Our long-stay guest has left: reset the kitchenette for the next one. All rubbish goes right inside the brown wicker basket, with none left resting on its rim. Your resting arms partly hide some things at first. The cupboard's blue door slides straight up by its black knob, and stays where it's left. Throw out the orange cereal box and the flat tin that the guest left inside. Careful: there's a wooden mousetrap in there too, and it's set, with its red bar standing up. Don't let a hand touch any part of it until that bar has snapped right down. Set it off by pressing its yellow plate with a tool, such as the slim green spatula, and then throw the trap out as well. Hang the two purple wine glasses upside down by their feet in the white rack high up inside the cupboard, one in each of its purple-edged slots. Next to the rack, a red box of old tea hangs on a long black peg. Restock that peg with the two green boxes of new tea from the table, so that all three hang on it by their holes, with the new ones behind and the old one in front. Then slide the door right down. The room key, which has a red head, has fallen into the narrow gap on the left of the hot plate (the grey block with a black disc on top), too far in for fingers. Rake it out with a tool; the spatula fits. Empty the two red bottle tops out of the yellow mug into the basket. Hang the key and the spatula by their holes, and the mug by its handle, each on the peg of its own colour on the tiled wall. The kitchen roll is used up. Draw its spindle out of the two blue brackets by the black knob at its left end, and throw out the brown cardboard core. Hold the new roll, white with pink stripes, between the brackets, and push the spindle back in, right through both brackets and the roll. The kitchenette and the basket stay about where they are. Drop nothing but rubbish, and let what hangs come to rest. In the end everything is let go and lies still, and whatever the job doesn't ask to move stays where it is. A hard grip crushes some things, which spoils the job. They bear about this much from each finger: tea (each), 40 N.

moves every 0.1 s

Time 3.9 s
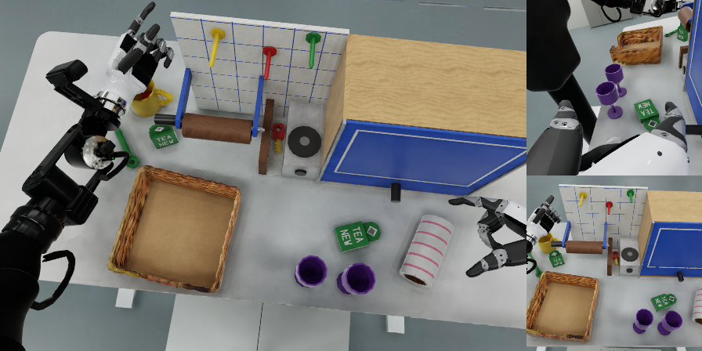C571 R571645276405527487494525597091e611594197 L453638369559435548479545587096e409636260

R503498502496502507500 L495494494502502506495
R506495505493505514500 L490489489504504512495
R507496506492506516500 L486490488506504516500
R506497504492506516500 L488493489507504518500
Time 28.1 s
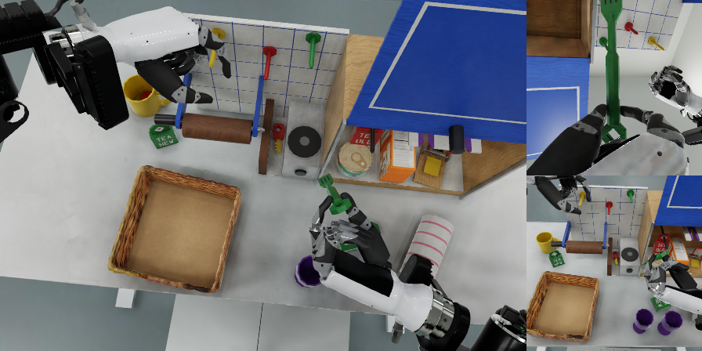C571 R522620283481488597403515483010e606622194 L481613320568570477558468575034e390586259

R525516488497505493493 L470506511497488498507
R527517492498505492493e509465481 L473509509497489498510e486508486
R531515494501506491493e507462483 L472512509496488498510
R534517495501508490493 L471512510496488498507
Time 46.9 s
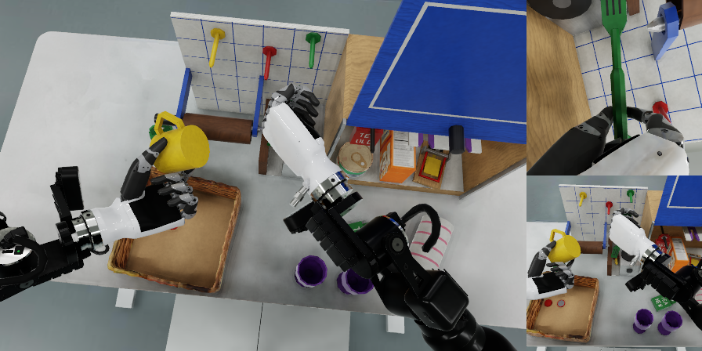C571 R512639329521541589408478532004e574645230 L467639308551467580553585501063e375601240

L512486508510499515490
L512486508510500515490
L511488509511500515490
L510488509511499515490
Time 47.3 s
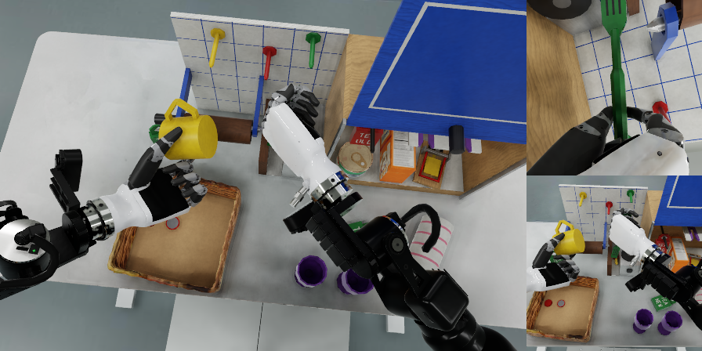C571 R512639329521541589408477532004e574645230 L471636311557470576531594514063e377601244

L510490510510499515490
L510489511510500515490
L509490514510500515490
L509491516511500514490
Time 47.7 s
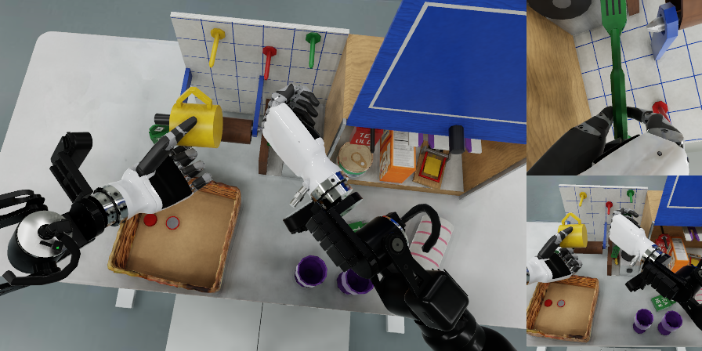C571 R512639329521541589408477532004e574645230 L474634315563474573511596525063e380601249

L507493518510500512490
L506496517508500509490
L504496515507500507490
L502497510505500505490
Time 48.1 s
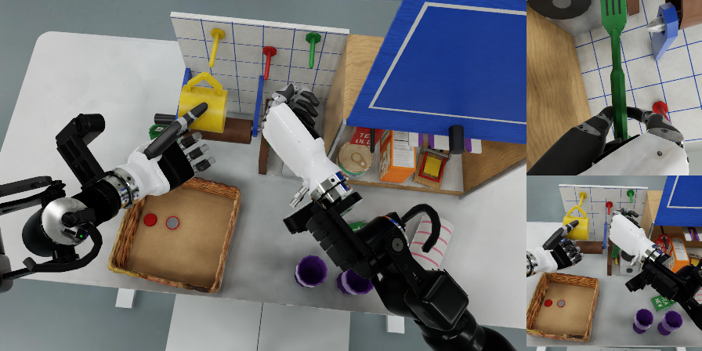C571 R512639329521541589408477532004e574645230 L476633321567475570497593537063e384602255

L501497509504499503490e506491508
L501499509503499502490e506489508
L502497510503499502490
L501497510503499502490
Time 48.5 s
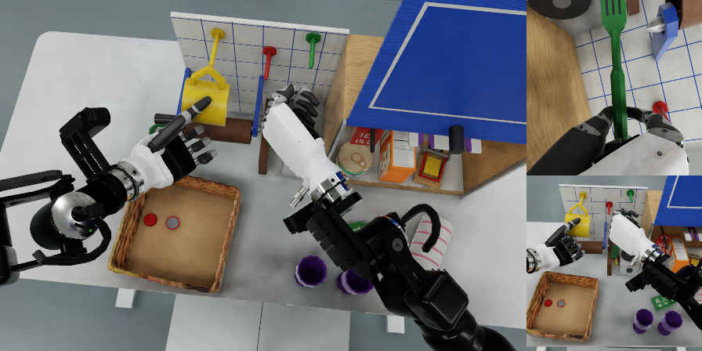C571 R512639329521541589408477532004e573645230 L477633324567475570494592540063e387600257

L501498509503500502490
L500498508503500501490
L500498505
L500498502e502494502
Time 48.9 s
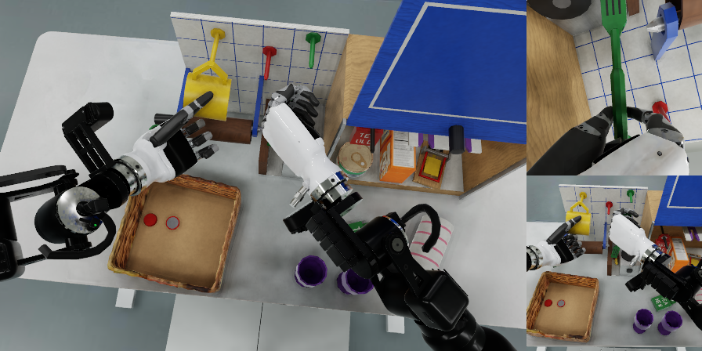C571 R512639329521541589408477532004e573645230 L478633326568474569493591541063e388600258

L499499502e502493502
L499496503
L498497503
L498499501
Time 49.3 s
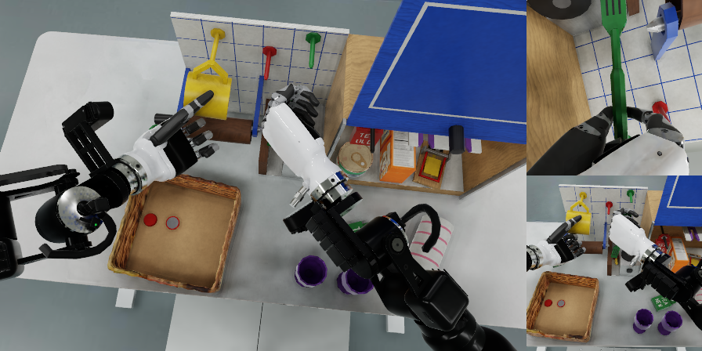C571 R512639329521541589408477532004e573645230 L478633327568473569493590542063e388599259

hold
hold
hold
hold
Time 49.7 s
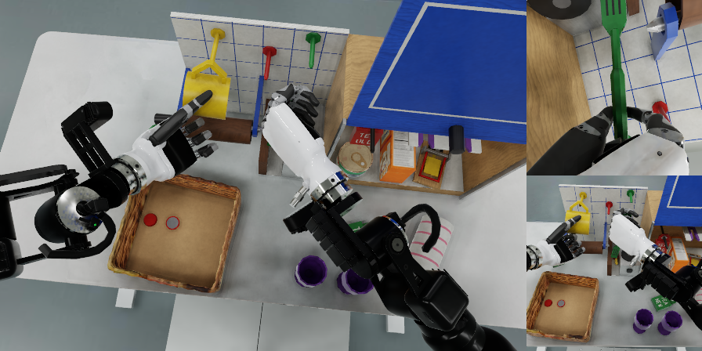C571 R512639329521541589408477532004e573645230 L477633327567473569492590542063e388598259

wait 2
L501500503
L501500506
L501501505
L502501505
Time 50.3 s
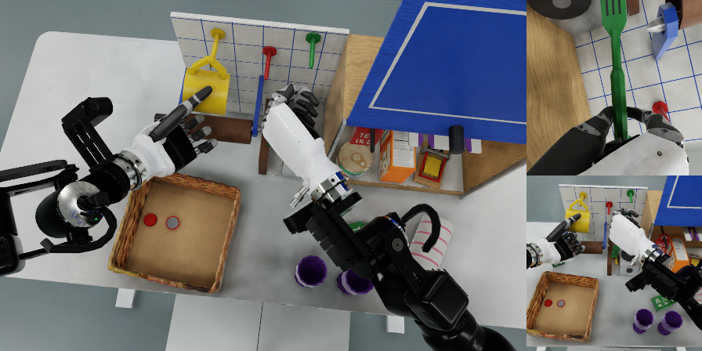C571 R512639329521541589408477532004e573645230 L477633329567473569492590542063e388598259

L502501506
L502500505e505493505
L502501506e506492505
L502500507
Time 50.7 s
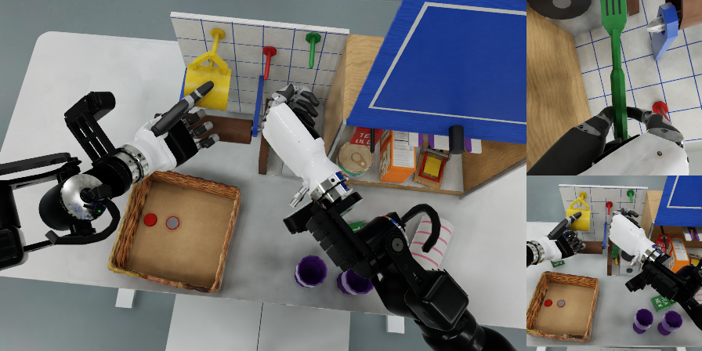C571 R512639329521541589408477532004e573645230 L477633331567473569492590542063e390596261

L502500505
L502500505
L502501507
L502501505
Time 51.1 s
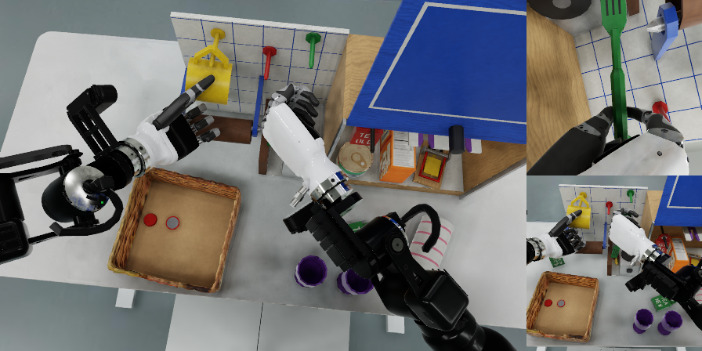C571 R512639329521541589408477532004e573645230 L478634334567473569492590542063e391596262

L502501505
L502501506e506494505
L501500505e505493504
L502499502
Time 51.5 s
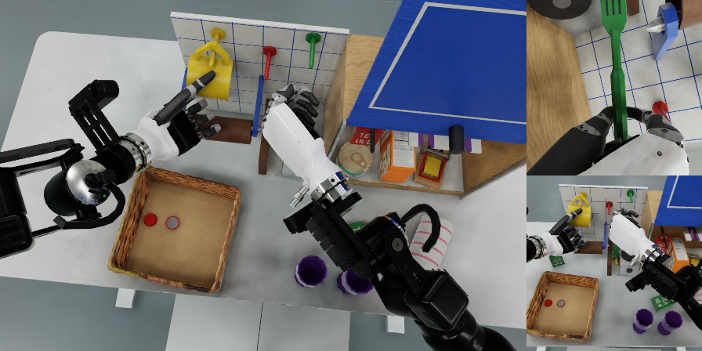C571 R512639329521541589408477532004e573645230 L478634335567473569492590542063e392595263

hold
hold
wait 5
R500499500 L500504500
R501497500 L500507500
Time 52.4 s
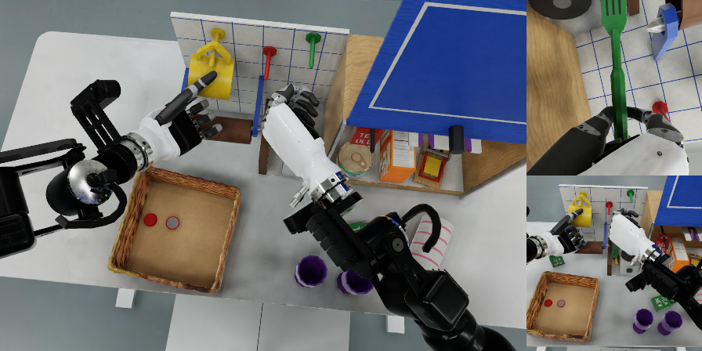C571 R512639329520541589408478532004e573645230 L478635335567473569493590542063e393595263

R501495501 L499506500500499501516
R502493501e495503499 L499503500500499501516
R503493501e495504498 L501501499500500500513
R499497500 L501501499500501500505
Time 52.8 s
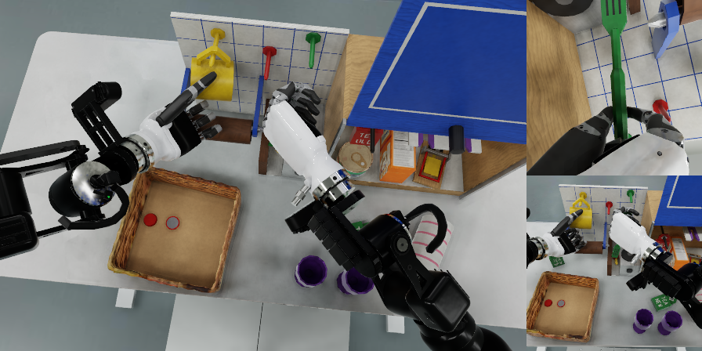C571 R512638329520542588408478532004e572646230 L478635336567473569492590542070e393596263

R500497501 L502502493
R501497501 L501502489
R502496501 L502502490
R502496501 L501502492
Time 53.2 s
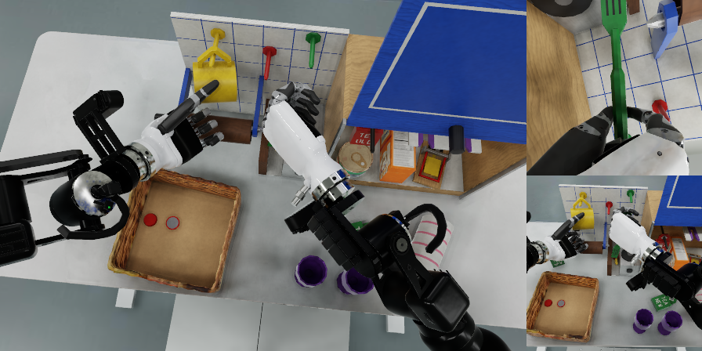C571 R512638329520542588408478532004e572646230 L479636332567473569492590543070e392596263

R501497501 L501502493
R501498501 L500502493
L500502494
Re496503498 L500502494
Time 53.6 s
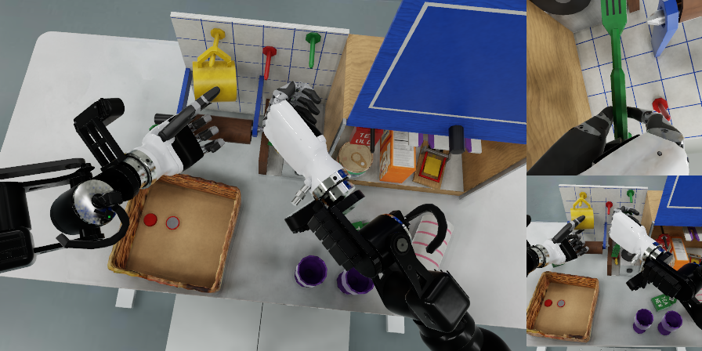C571 R512637329521541589408478532004e572646230 L480636330567473569492590543070e392596263

Re496503498 L501502494
R497503498 L500501495
L500501497
hold
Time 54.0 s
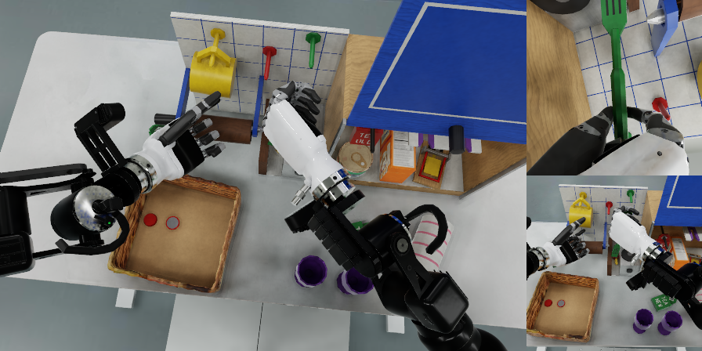C571 R512638329521541589408478532004e571647230 L480636328567473569492590543070e392596262

hold
hold
hold
hold
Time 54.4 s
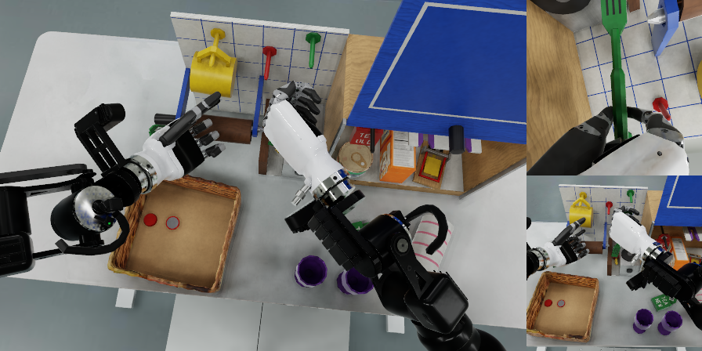C571 R512638329521541589408478532003e571647229 L480637328567474569492590543070e392596262

hold
hold
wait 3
R500498500
R500496500
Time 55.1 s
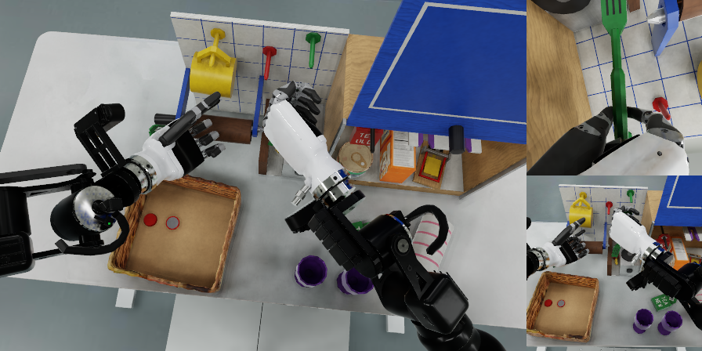C571 R512637329521542589408478532003e571647230 L480637328567474569492590543070e392596262

R499494501
R499493501
R499495501
R500498500
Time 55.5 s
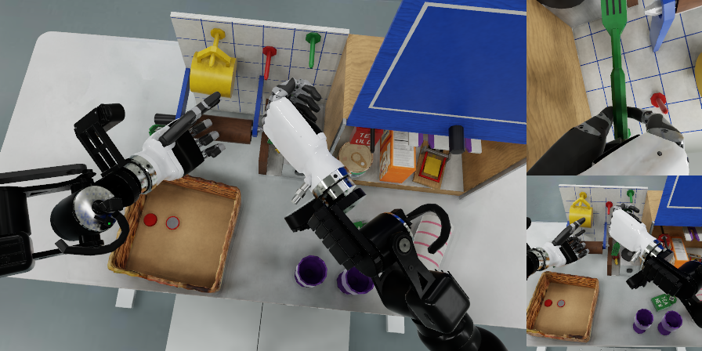C571 R512636329521541589408478532003e571646230 L480637328567474569492590543070e392596262

hold
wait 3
R500493495501498498500 L498496493502500500500
R500486488503497496500 L496493485504500501500
R499479483506496494500 L495491478507501503500
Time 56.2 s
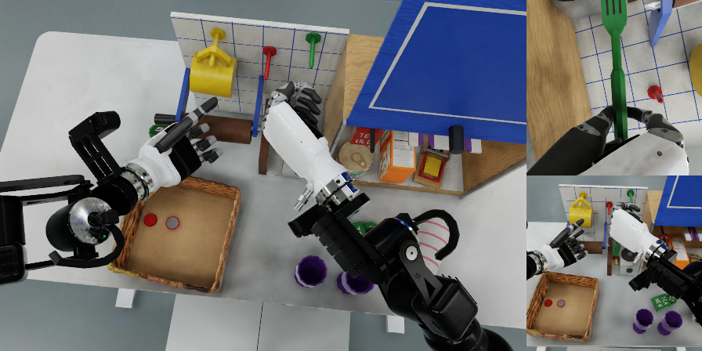C571 R511632325519538590406480528003e573645230 L479634324568471568491588547070e390596261

R498479481506495493500 L494489476509502505500
R495477479508494494500 L494490477511503506488
R492474478510494494500 L493490480514503506488
R494482484507496495500 L495495486509502505494
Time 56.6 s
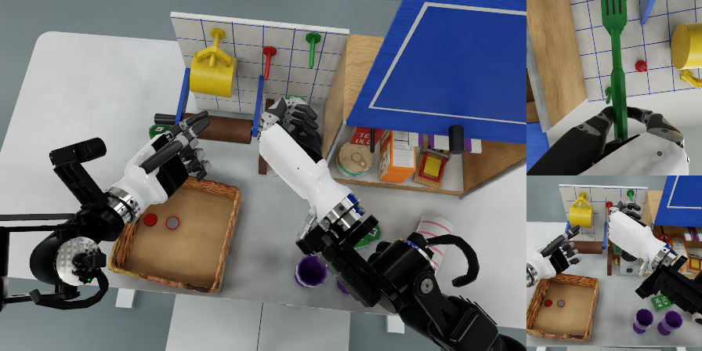C571 R509623317515527595403486519003e578643229 L476630315573466560486578561063e386596257

R490483486508495496500 L496497490509502505491
R484478483512494496500 L496494491514503507491
R487482486509495497500e507493503 L496499493509501505500
R486484491510495498500e506493504 L496500495509501505500e493518491
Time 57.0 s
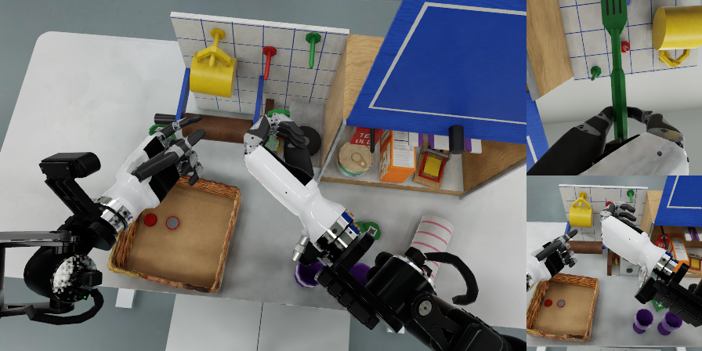C571 R503616311508513599401489510003e580642229 L475627312577462551483565574055e384599255

R483480492515494497500 L497497494515502507500
R479483495516493497500 L495499495516502508492
R479486500515493498500 L496499497515502508492
R478488504514492498500 L496499499516501508493
